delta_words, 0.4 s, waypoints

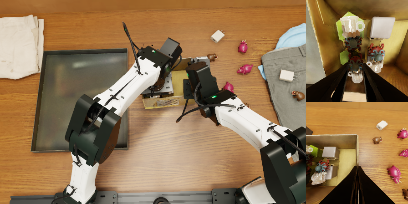R 137 809 371, -4 75 66, 100 -1 7, 4. L -1 826 340, -2 100 8, 100 1 9, 35. Camera 898, -1 94 34, 100 1 0

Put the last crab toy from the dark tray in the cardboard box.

R right 0 tipaway 0 close 4 L left 4 down 3 near 2 ccw 1 tipleft 2 close 35
